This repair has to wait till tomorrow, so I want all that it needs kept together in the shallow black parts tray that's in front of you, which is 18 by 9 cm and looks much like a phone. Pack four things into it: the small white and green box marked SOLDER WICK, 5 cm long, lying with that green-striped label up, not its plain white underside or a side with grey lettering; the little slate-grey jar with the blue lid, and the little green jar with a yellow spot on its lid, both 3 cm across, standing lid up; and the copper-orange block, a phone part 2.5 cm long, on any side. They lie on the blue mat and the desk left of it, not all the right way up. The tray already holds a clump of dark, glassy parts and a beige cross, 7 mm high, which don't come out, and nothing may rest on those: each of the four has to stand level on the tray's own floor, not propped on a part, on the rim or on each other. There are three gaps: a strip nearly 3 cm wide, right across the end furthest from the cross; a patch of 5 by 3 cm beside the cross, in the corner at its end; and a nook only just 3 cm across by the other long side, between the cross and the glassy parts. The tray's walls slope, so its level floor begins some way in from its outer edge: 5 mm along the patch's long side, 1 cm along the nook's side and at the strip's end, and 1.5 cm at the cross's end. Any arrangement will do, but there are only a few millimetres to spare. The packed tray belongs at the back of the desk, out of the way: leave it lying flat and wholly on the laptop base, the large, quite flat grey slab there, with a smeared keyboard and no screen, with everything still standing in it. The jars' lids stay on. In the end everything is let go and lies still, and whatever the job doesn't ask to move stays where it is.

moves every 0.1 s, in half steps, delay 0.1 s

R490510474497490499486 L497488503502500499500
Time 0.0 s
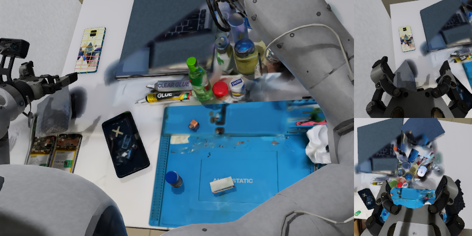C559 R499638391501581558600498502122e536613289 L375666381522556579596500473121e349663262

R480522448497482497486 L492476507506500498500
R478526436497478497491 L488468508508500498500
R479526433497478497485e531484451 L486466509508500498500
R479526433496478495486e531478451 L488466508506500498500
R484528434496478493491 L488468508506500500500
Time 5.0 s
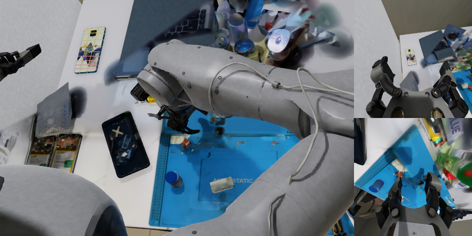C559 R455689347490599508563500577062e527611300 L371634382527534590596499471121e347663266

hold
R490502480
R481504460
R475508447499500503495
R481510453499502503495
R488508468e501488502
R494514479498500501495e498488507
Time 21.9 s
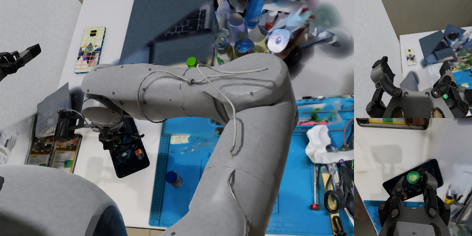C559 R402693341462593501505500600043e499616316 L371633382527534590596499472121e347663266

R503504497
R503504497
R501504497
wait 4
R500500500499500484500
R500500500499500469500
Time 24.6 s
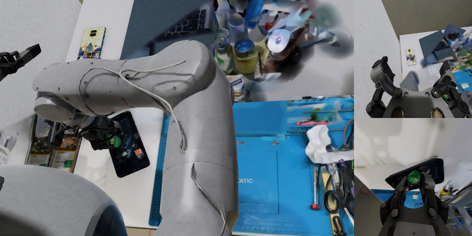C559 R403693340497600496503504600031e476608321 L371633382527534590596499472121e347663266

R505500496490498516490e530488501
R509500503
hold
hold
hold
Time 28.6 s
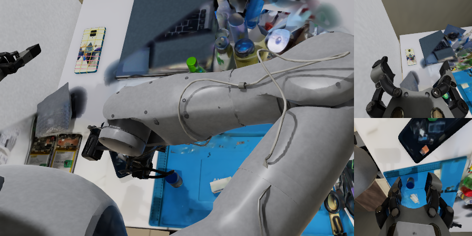C559 R433683319478597505529502596063e522600307 L371633382527534590596499472121e347663266

R532500482503508501505
R532502482503510501500
R526500484503508501500
R521500487
R518500490500504500500
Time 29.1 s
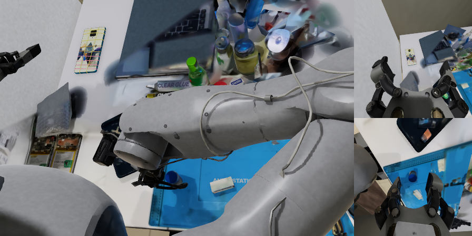C559 R439683315477597508535501594068e529600301 L371633382527534590596499472121e347663266

R515502493501506502500
R515502493
R516502491
R514502491500504500500
R509502495
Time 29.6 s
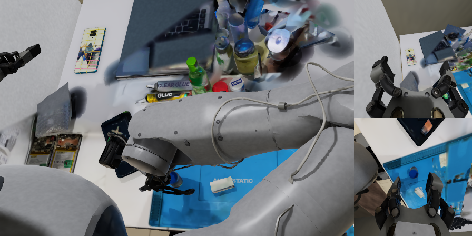C559 R442682313476597509537501593068e532600297 L371633382527534590596499472121e347663266

R506502498
hold
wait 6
R500516500500500500494
R500530500500500500494
R501534497500500500495
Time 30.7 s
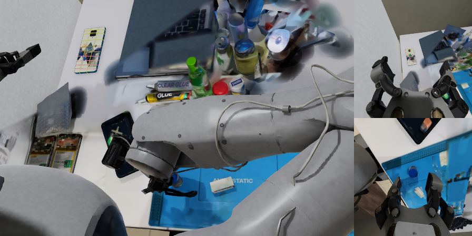C559 R443684313476597510538500592065e533600296 L371633382527534590596499472121e347663266

R501520497
R501516496497500499493
R500516500499500498493
R498518501500500500495
R499516498
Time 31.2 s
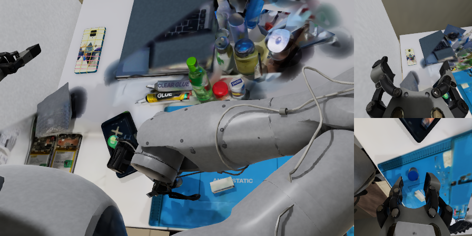C559 R444689313476597510539500592056e533602297 L371633382527534590596499472121e347663266

R499516498
R499516498
R499514498
R499508498500500500465
R500504500500500500465
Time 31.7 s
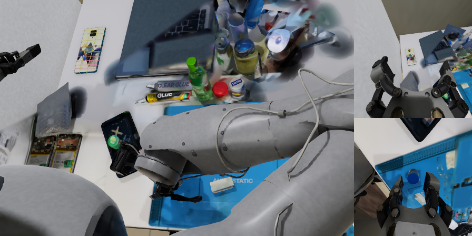C559 R444692313476597510539500592050e532604297 L371633382527534590596499472121e347663266

R500502500500500500476
R499502498499500498490
R499502498499500498490
R500502500498500501490
hold
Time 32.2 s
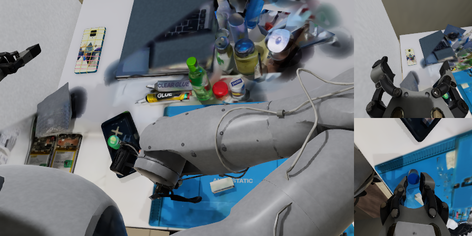C559 R444693313476597510539500592031e532604297 L371633382527534590596499472121e347663266

hold
hold
hold
R497478503
R494456506
R474450531502502499490
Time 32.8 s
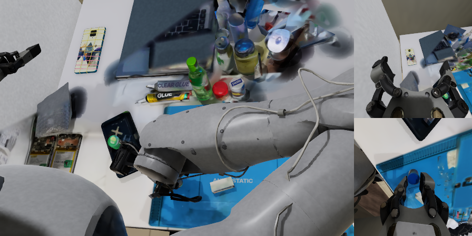C559 R444691312476597508539501592031e531603298 L371633382527534590596499472121e347663266

R461460550504506501490
R450476562504506501490
R448486562502506499490
R446492561502506499490
R445494559502506499490
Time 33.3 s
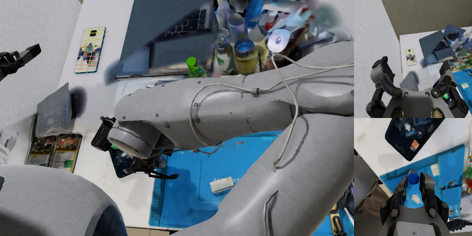C559 R435684324478597511544500590031e524602305 L371633382527534590596499472121e347663266

R445496559500506500490
R445494559501506502490
R462494539
R463496537500504500490
R456496547500506500490
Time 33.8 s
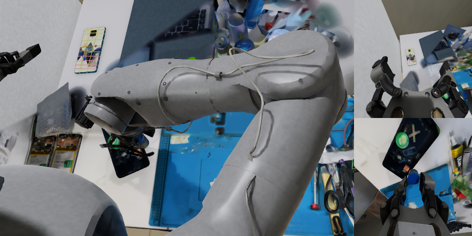C559 R424684337478597512548500588031e512603313 L371633382527534590596499472121e347663266

R448494554
R461494537500502500490
R467496529500504500490
R469496528e469514509
R470494526501504502490e471514509
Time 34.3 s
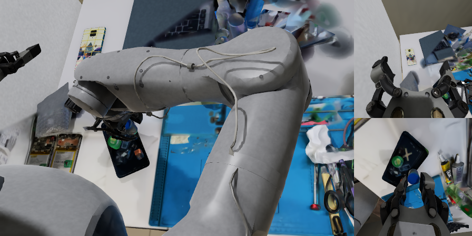C559 R416684347480597513551499586031e502604317 L371633382527534590596499472121e347663266

R475494522
R478496517
R481496514
R485496511
R486494510500502500490
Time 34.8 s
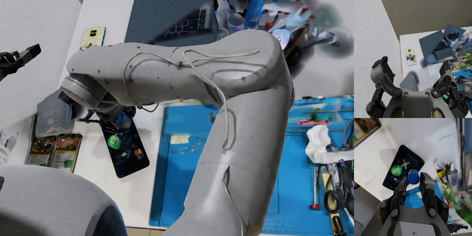C559 R412684352479597514553499585031e497606318 L371633382527534590596499472121e347663266

R486496510
R484494509
R488496508
R490496503
R494496500
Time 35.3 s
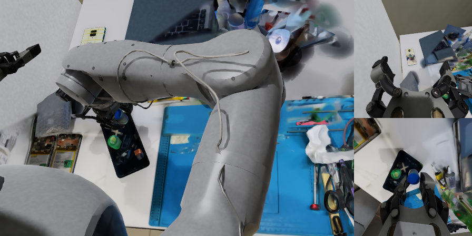C559 R410684354480597514554499584031e495606319 L371633382527534590596499472121e347663266

R494496500
R496496499
R496494499
R497496499
hold
hold
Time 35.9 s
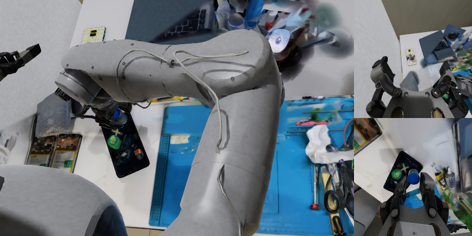C559 R409683354480597514554499584031e494606319 L371633382527534590596499472121e347663266

hold
R500512500
R500520500
R502526499502502499490
R504520499
R504518499
R502518499
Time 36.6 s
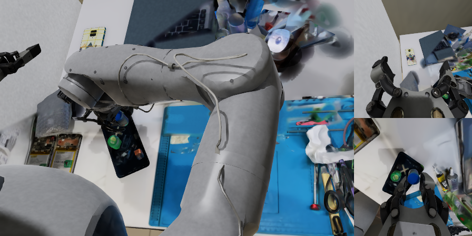C559 R409687354479597515554499584031e494608319 L371633382527534590596499472121e347663266

R502518499
R502518499
R503518501
R504514499
R504508499499500498516
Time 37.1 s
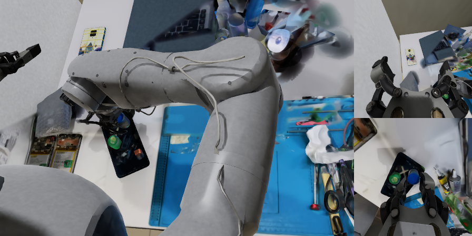C559 R409690354479597515554499584031e494609319 L371633382527534590596499472121e347663266

R503506501499500498516
R503506501500500500512
R504504499
R504504499
R504504499
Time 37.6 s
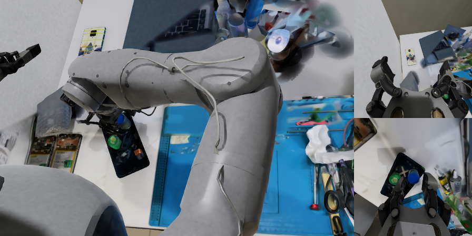C559 R409690354479597515554499584045e493609319 L371633382527534590596499472121e347663266

R502504499
R503502501
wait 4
R502476499
R503452497
R521448485497508497500
